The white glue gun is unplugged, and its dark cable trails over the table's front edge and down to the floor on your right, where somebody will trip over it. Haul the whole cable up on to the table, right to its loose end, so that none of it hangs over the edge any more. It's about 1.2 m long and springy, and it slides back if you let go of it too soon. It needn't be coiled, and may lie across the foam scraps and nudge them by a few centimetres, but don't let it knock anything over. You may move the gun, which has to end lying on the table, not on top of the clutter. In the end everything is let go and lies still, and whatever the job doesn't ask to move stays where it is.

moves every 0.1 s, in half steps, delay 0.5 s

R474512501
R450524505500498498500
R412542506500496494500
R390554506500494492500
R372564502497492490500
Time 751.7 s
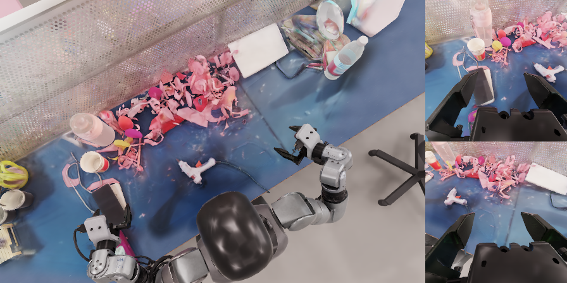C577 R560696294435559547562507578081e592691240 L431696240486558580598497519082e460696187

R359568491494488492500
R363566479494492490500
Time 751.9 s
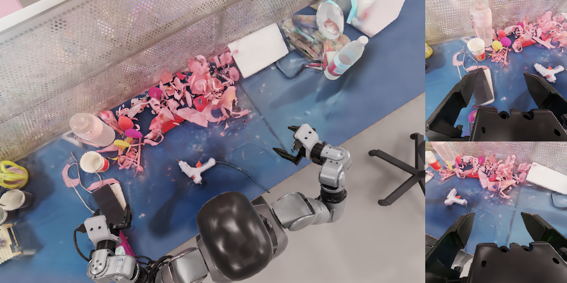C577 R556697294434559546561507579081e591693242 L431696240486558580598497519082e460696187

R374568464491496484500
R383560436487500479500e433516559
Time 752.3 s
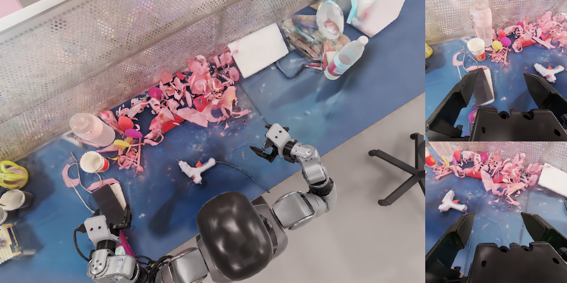C577 R536706298436561547560503580081e585697251 L431696240486558580598497519082e460696187

R383550368465510474500
R399558367466508470500
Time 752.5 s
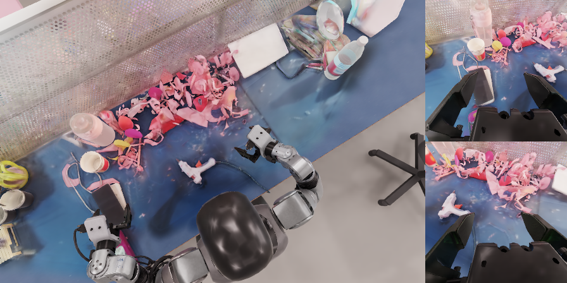C577 R525712295437563546560502580081e578701254 L431696240486558580598497519082e460696187

R416552386477506473500
R444538425489506481500
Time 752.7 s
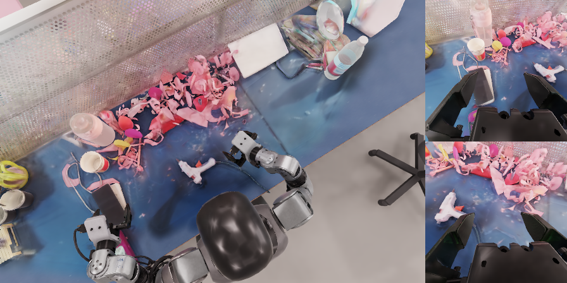C577 R516715293441565548560496580081e573702259 L431696240486558580598497519082e460696187

R461530444491508486500
R484520469494506492500
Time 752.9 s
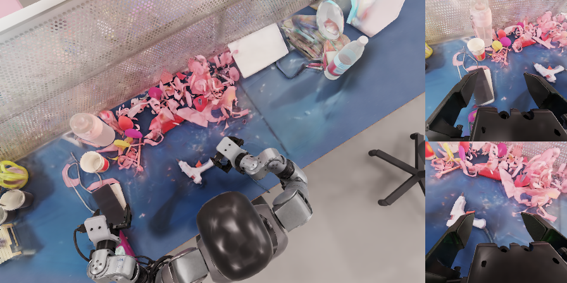C577 R504718284445571545563500578081e565702264 L431696240486558580598497519082e460696187

R493508484
R498502492
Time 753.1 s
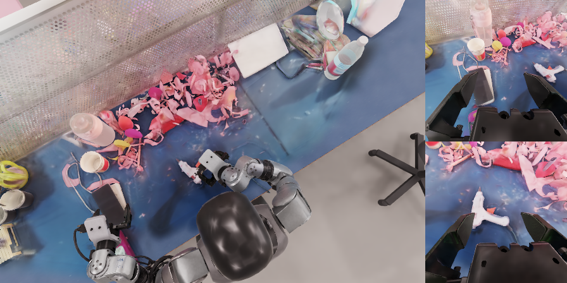C577 R495721274451578539563501577081e556700269 L431696240486558580598497519082e460696187

R494494496
R494492498
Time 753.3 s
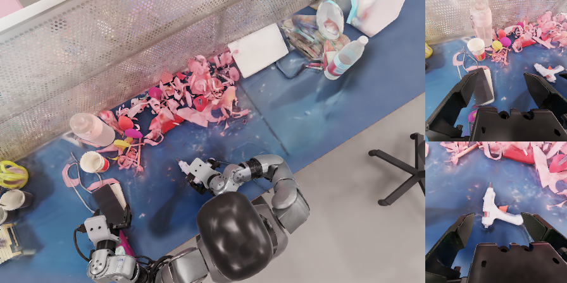C577 R491725269457581539566498575081e549696274 L431696240486558580598497519082e460696187

R494492498
R494492498
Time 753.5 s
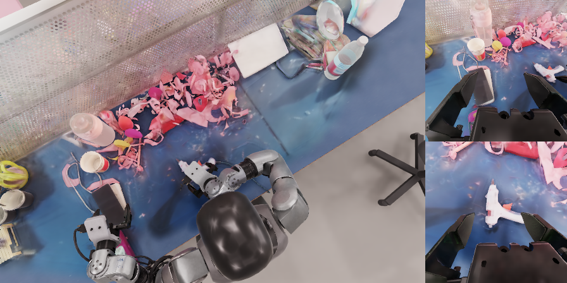C577 R492726268459582539567498574081e548695275 L431696240486558580598497519082e460696187

R496494498
R496496498
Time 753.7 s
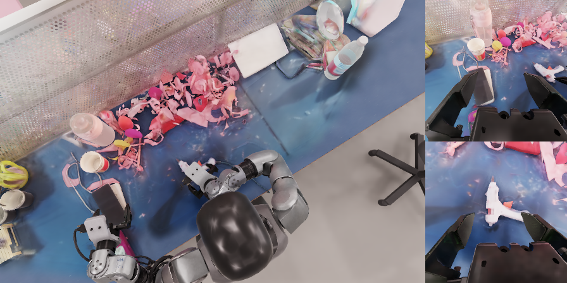C577 R492726268459583539567498574081e548695275 L431696240486558580598497519082e460696187

hold
hold
hold
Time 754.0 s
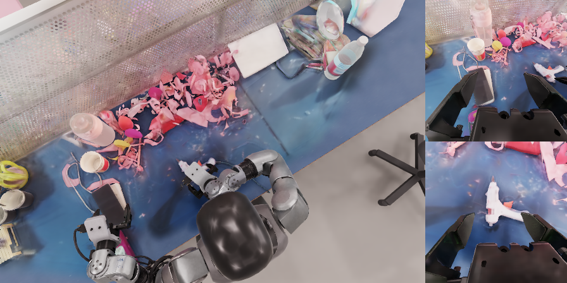C577 R491726268459582539567498574081e548695275 L431696240486558580598497519082e460696187

hold
R489508511500502500487
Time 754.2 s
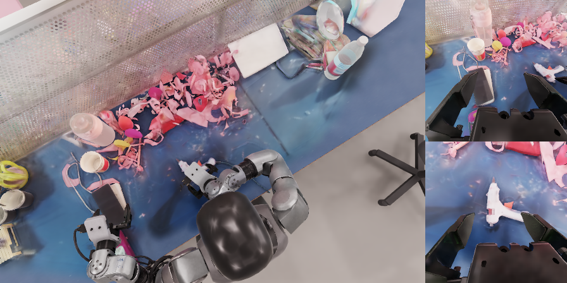C577 R491725267458582539566499575081e548695275 L431696240486558580598497519082e460696187

R477514519500504500487
R460526532500506500483
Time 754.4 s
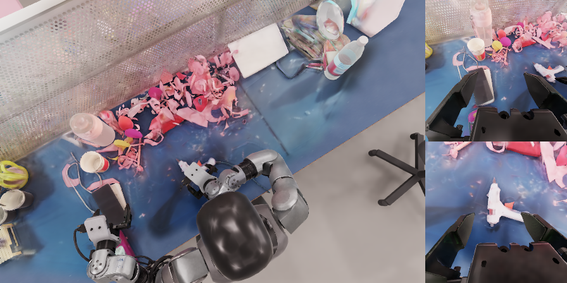C577 R491725267458582539566499575081e548695275 L431696240486558580598497519082e460696187

R448534539500508500489
R448542543502508500491
R456546540502508500500
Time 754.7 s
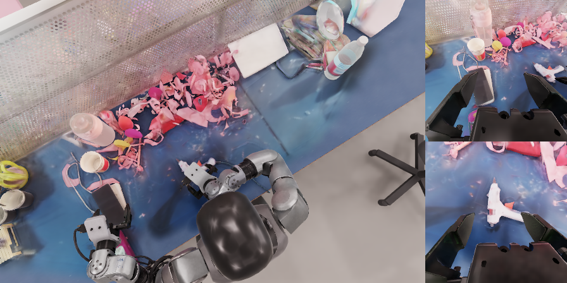C577 R491725268458582539567499575076e547695275 L431696240486558580598497519082e460696187

R474546531504504498500
R485546521e491516478
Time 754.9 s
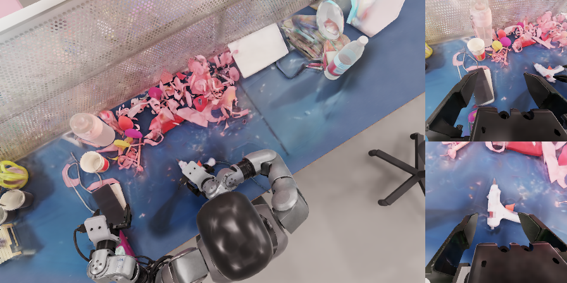C577 R488727269459583538567500574065e545694275 L431696240486558580598497519082e460696187

R495534514e499518480
R499524510
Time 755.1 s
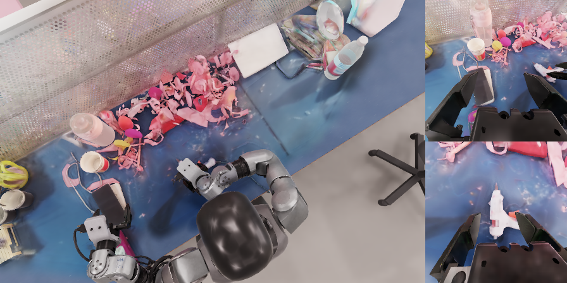C577 R482731272459583539569500572058e543694275 L431696240486558580598497519082e460696187

R499510510504502500460
R500506504502500500460
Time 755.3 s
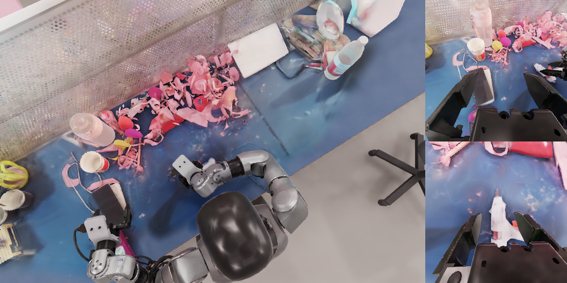C577 R480735275460583539570500571056e541694274 L431696240486558580598497519082e460696187

R500502502500500500460
R504504502500500500464
